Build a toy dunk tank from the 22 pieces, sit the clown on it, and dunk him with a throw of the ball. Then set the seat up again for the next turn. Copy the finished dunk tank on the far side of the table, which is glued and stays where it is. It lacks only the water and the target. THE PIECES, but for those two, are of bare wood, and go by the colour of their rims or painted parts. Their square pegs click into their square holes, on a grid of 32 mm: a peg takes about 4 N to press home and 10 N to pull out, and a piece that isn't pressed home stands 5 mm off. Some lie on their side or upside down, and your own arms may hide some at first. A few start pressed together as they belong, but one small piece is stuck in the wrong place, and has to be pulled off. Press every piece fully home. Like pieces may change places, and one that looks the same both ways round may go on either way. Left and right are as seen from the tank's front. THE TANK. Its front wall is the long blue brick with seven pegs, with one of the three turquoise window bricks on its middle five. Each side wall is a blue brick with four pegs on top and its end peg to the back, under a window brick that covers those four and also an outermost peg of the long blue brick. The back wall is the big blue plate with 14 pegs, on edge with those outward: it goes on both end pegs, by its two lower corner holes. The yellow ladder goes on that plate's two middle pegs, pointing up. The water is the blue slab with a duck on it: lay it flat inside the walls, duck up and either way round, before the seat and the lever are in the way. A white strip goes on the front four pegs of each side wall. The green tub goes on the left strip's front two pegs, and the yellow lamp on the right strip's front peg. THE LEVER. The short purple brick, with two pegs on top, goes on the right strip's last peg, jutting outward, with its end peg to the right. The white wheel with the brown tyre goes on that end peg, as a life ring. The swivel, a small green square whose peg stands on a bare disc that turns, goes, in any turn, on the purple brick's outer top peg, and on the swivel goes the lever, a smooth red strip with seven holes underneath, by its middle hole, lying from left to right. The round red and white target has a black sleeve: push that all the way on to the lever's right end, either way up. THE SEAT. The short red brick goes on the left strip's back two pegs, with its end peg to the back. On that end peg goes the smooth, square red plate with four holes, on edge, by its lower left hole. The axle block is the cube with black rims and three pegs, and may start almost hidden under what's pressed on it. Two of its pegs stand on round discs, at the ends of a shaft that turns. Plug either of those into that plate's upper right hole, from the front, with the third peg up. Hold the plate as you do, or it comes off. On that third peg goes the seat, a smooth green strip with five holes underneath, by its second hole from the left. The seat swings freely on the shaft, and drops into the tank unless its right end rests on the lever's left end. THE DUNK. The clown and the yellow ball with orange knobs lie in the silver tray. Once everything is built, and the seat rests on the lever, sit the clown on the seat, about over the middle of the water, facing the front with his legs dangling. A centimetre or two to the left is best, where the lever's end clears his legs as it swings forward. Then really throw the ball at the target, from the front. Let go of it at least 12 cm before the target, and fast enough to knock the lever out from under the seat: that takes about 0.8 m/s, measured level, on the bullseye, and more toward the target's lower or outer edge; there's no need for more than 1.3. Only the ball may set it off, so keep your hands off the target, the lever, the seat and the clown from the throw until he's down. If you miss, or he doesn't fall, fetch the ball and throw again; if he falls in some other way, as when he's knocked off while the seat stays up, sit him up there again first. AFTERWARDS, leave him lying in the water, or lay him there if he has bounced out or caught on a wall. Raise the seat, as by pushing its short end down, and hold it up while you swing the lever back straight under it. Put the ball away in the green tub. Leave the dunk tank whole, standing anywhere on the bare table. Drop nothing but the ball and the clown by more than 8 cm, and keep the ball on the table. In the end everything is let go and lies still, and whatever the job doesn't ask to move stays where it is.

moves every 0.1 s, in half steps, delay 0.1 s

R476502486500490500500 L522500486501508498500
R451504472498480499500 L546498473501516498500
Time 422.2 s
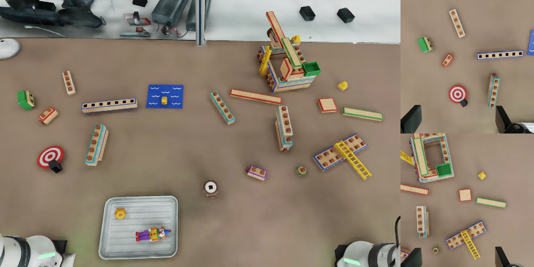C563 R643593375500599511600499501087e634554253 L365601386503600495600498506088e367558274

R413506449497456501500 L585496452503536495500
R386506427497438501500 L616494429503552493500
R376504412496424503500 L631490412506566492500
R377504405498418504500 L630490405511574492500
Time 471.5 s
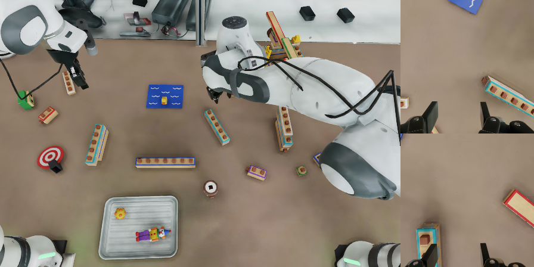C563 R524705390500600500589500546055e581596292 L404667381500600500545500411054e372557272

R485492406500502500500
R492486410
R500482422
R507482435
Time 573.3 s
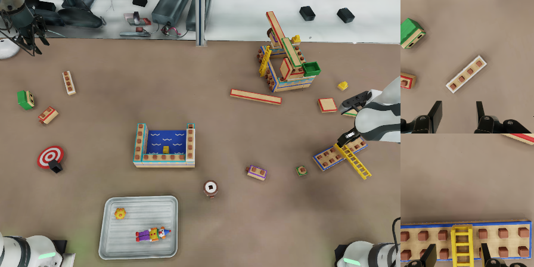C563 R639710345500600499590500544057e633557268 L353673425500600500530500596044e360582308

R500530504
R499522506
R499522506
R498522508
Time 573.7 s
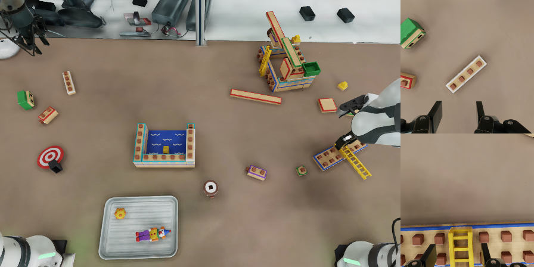C563 R639714345500600499590500544057e633558271 L353673425500600500530500596044e360582308

R498526508
R498524508
R497520505
R497514505
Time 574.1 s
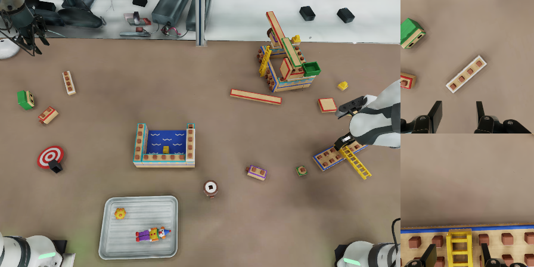C563 R639716345500600499590500544057e633559274 L353673425500600500530500596044e360582308

R497510507
R497508507
R497506507
R496508505
R496508505
R496508505
R496508505
R496508505
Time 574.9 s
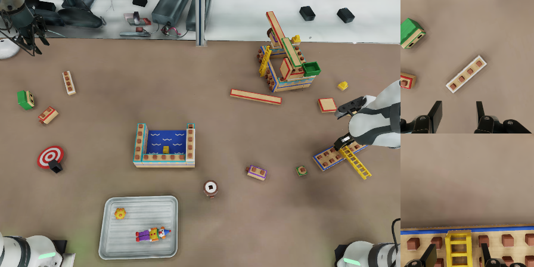C563 R639717345500600500590500544057e633560275 L353673425500600500530500596044e360582308

R498508504
R499506502
hold
hold
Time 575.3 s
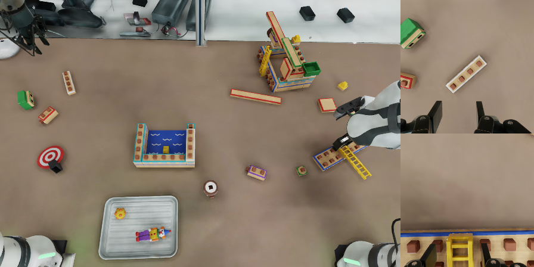C563 R639718345500600500589500546057e633560276 L353673425500600500530500596044e360582308

hold
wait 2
R502498501500500500460
R503498499500500500460
R503498499500500500460
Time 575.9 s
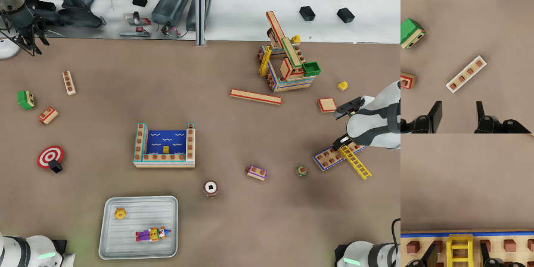C563 R639718346500600500589500546047e633560276 L353673425500600500530500596044e360582308

R503498499500500500461
R503498499498500499469
R503498499498500499469
R503498499498500499469
